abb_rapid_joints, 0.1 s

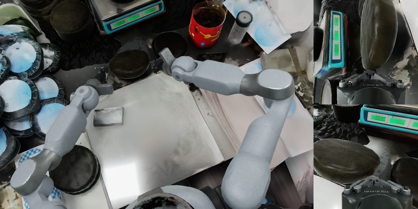R joints 9 40 -75 84 94 -20 16, 654 -235 102, 63 22 -74, 34 -94 1, 0. L joints 12 -67 46 -66 13 16 21, 721 -41 102, 67 -46 -59, -61 12 -79, 0. Camera 78 -15 1277, 30 -13 -95, -40 -92 0
T_ROB_R: MoveAbsJ [9.0,39.7,-75.2,84.3,94.0,-20.3,15.5], vmax, fine, tool0;
T_ROB_R: g_MoveTo 0.0;
T_ROB_L: MoveAbsJ [11.8,-67.4,46.4,-65.7,13.1,16.5,20.6], vmax, fine, tool0;
T_ROB_L: g_MoveTo 0.0;

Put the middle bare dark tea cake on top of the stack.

T_ROB_R: MoveAbsJ [9.7,39.0,-74.9,88.5,94.5,-21.2,17.9], vmax, fine, tool0;
T_ROB_L: MoveAbsJ [12.9,-62.9,46.0,-73.2,12.9,20.1,21.0], vmax, fine, tool0;
